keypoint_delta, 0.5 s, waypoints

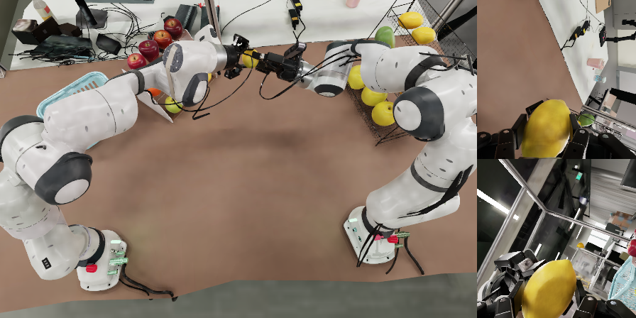R 32 745 709, -94 -34 9, -28 87 41, 62. L 18 741 709, 55 60 58, 28 -78 55, 56. Camera 1158, -2 92 40, 100 2 0

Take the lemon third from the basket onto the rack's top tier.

R500501499490535517512465483 L500501499508481514494520487
